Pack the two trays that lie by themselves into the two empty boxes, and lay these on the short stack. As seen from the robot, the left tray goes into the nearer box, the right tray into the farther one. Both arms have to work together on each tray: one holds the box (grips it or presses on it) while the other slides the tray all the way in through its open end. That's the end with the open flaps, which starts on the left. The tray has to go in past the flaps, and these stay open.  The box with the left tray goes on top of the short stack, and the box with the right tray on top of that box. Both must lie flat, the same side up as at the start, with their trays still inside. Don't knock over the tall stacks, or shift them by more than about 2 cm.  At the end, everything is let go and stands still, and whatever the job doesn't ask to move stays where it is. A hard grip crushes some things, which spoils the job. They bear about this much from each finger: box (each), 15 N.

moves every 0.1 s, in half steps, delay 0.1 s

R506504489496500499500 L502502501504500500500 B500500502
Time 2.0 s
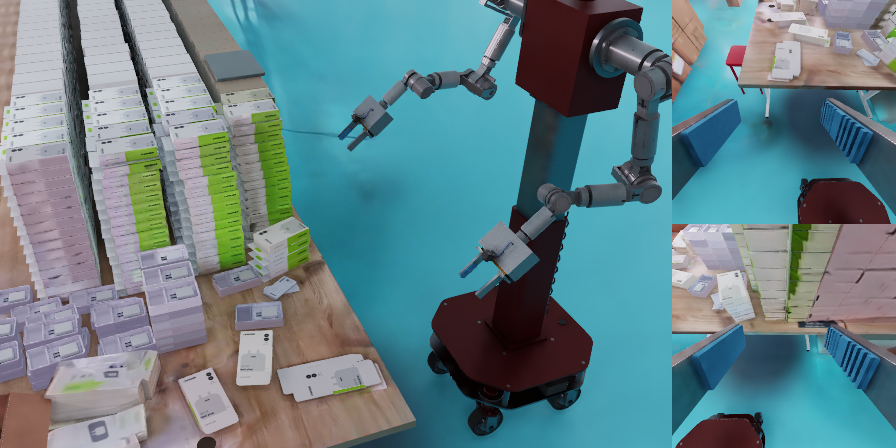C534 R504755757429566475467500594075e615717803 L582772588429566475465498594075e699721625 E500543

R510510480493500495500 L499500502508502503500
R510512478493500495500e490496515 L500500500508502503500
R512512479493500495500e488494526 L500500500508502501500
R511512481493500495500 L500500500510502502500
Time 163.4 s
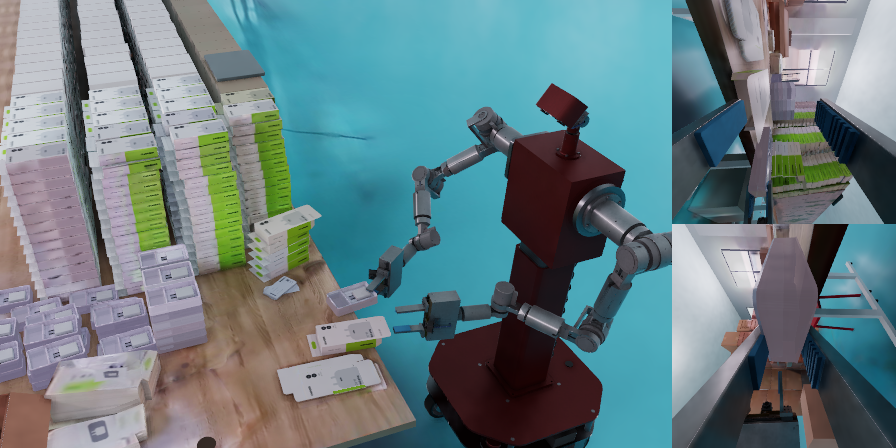C534 R521824641446499416499600500027e573788756 L537813600402496482503400502064e666810579 E500554

R521498502497506501500 L497478486
R522498500499506502500 L497478486
R521496502500508500500 L499478485
R512496502 L499486491
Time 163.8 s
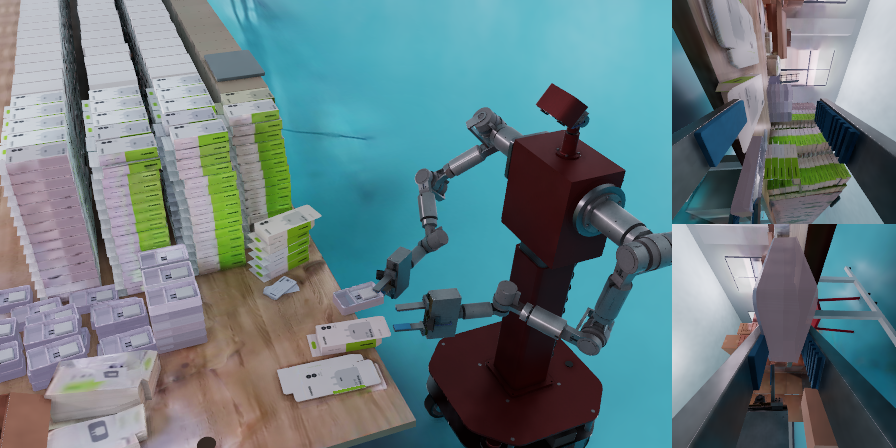C534 R527824641441499419499600500027e576791756 L537807596402496482503400502064e667810576 E500554

R515498501498504499500 L495486492
R523496500499506502500 L492482488
R526496499499508502500 L490480488
R523496500499508502500 L489480489
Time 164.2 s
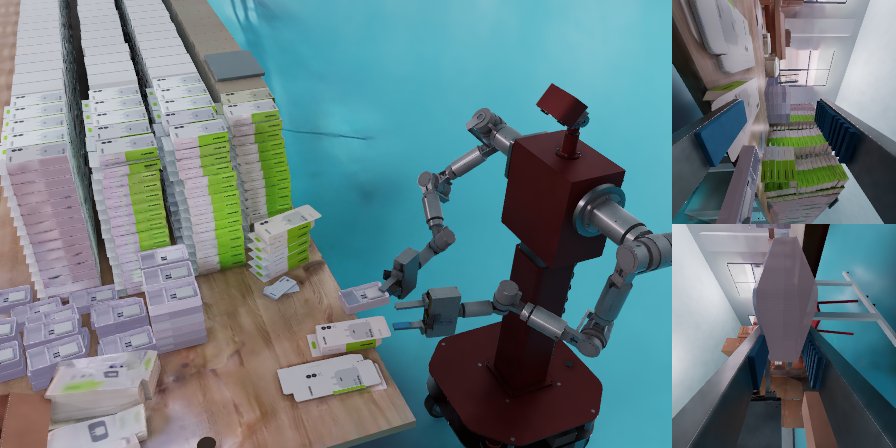C534 R531824641438499422498600499027e579793756 L535804594402496482503400502064e666810574 E500554

R525498501499508502500 L489480489
R523498500497508501500 L490482488
R523496500498508499500e506506485 L494492493
R525496501500508500500e502504484
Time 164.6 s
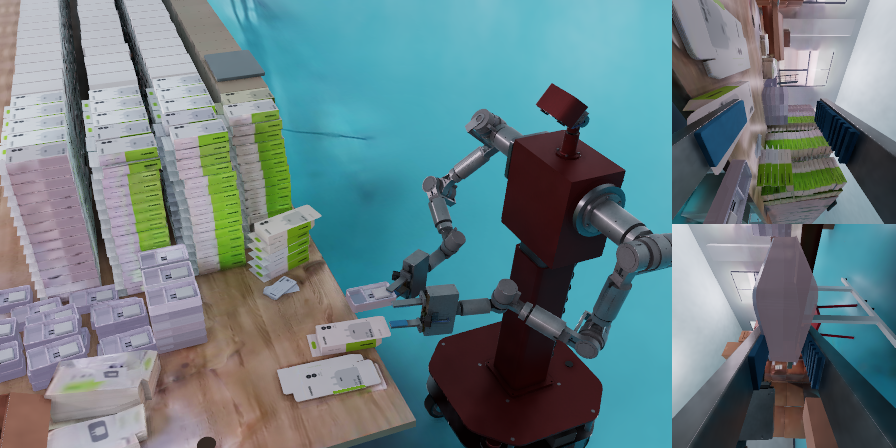C534 R537825641433498426498600499027e582797754 L533800592402496482503400502064e664809572 E500554

R523496500499508502500
R525496501497508501500
R525496501497508501500
R523496500499508502500e506504479
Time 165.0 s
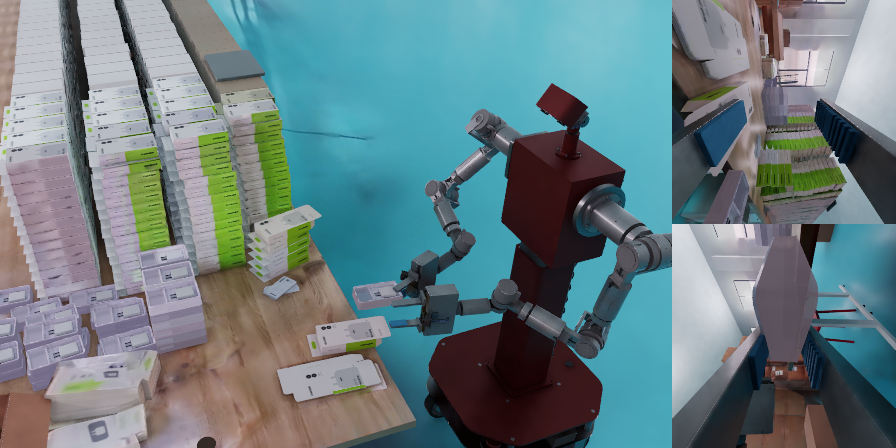C534 R542824642429497430497600498027e584798751 L533800591402496482504400502064e663809572 E500554

R511496500e492494482
R507498492
R511500489499500504500
R511502489
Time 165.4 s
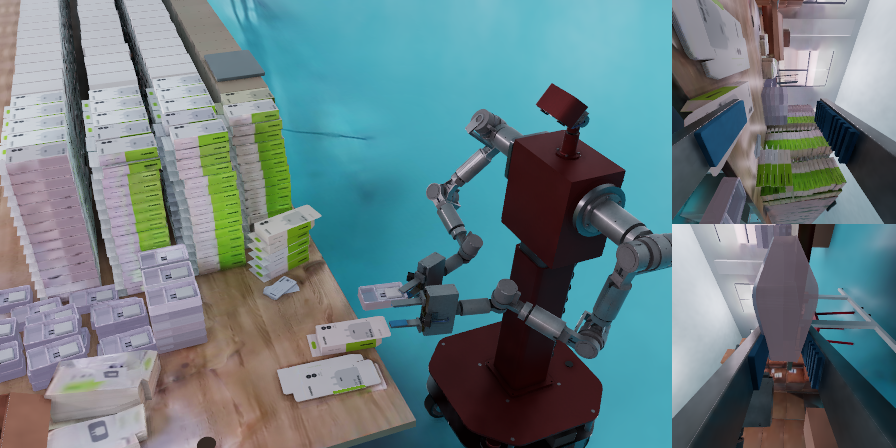C534 R546825641427497432497600499027e585799747 L533800592402496482504400502064e663809572 E500554

R510502491499500504500e498498478
R508500490498500506500e497496475
R508500490
R507498492
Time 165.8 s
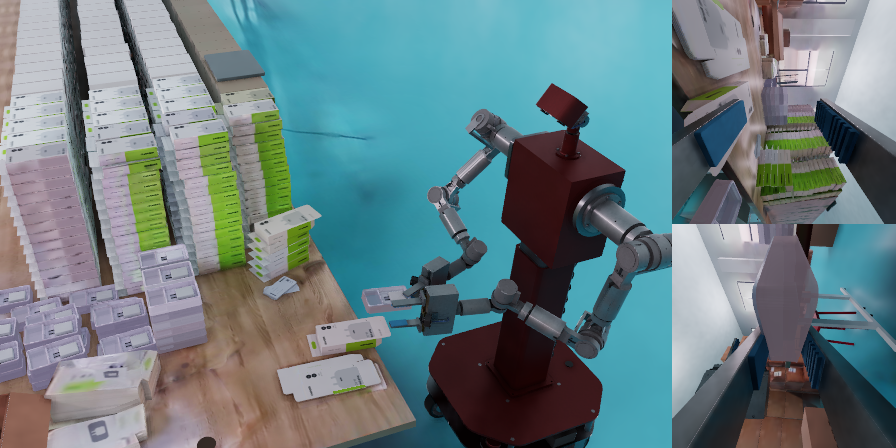C534 R549827639427494432493600499027e585799742 L533800592402496482504400501064e663809572 E500554

R505498493497500503500
R505498493
R507500494e496494481
R505500493e493492480
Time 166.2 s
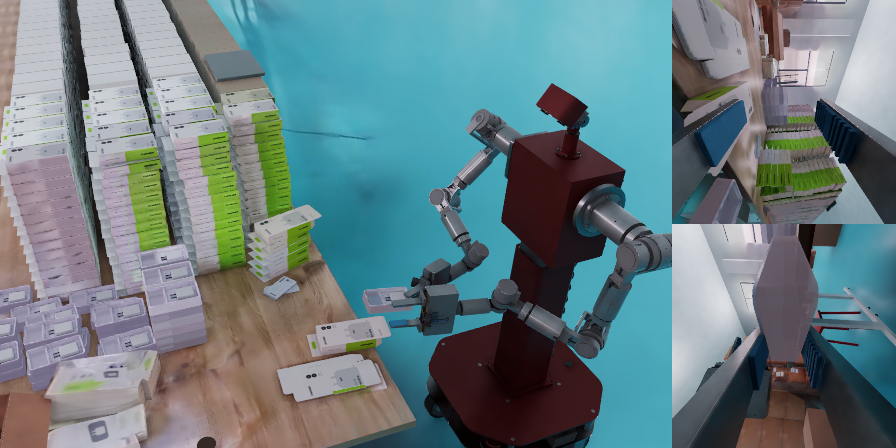C534 R549827638427492432492600497027e586800740 L533800592402496482504400501064e663809572 E500554

R503498493499500504500
R504496495
R504496495
R504498495
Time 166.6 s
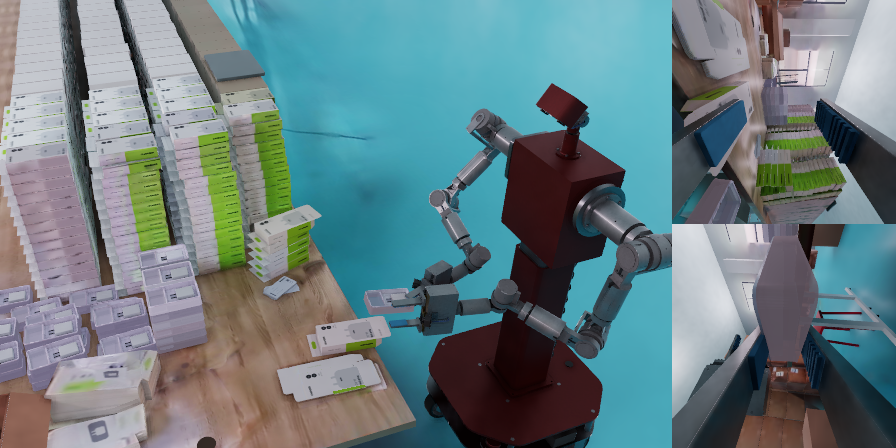C534 R550828637427491432491600497027e586799736 L533800592402496482504400501064e663809572 E500554

R504500495
R504500495499500502500e498494482
R504498495e497494480
R503496493499500504500
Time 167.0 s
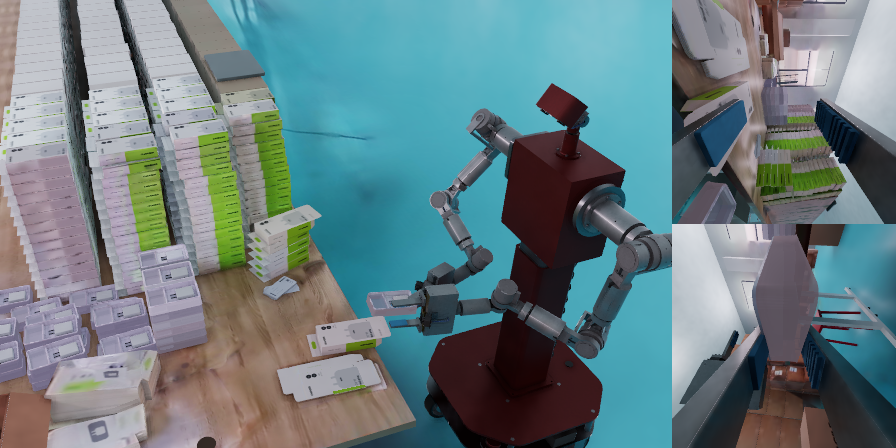C534 R552829636427491432490599498027e586799734 L533800592402496482504400501064e663809572 E500554

R505498493
R504498495
hold
R498496499
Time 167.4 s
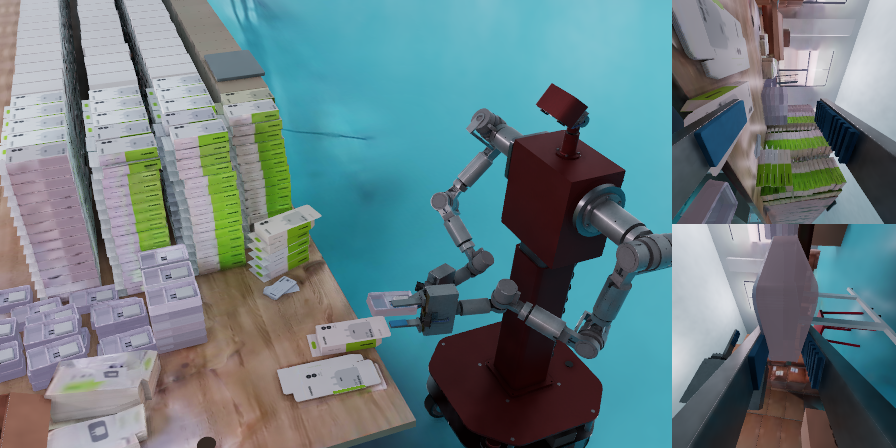C534 R552829635427489432488599497027e587799732 L533800592402496482504400501064e663809572 E500554

R498496499
hold
hold
hold
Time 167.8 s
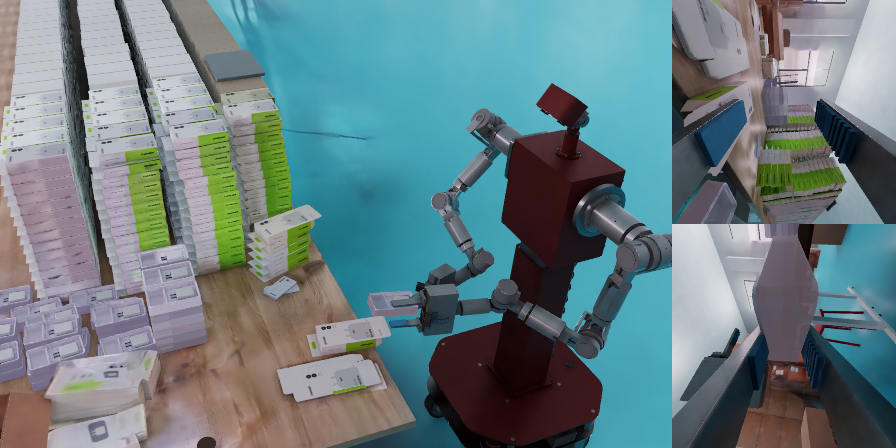C534 R553829635427489432488599497027e587799732 L533800592402496482504400501064e663809572 E500554

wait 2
L497496503e496498499
L484488513499508504500e488494493
L468476528496516509500e477490487
L455470539494524511500e464482482
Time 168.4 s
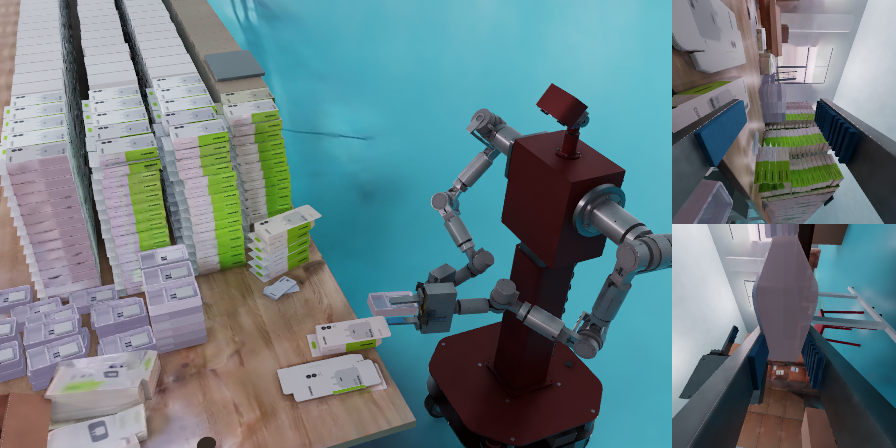C534 R553829635427489432488599497027e587799732 L532798593401495485505400501064e662808572 E500554

L447468548491530512500e456476475
L445472554490534509500e449470472
L444478556490538505500e443462470
L444490551489540500500e439456468
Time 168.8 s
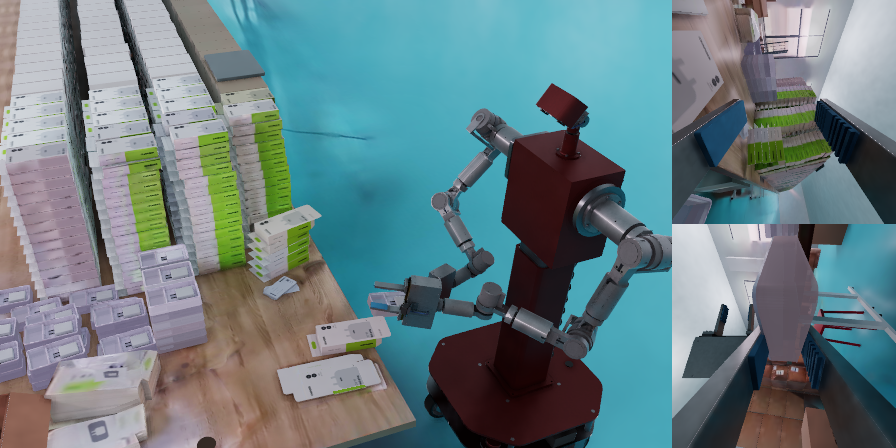C534 R553829635427489432488599497027e587799732 L519792605401487511513401505064e651802566 E500554

L449502545486540492500e439450468
L454514530484538485500e442444467
L461522513488534481500e444440468
L469534497487530473500e449438470
